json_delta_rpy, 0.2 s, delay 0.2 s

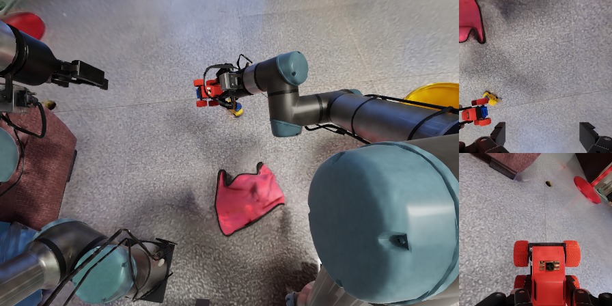R 558 144 309, 28 73 -63, 81 17 56, 38. L 373 373 529, 45 1 -89, 0 100 1, 87. Camera 73 -2 876, 42 11 -90, 12 -99 -6

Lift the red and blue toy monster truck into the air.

{"right": {"grip": 0.00}}
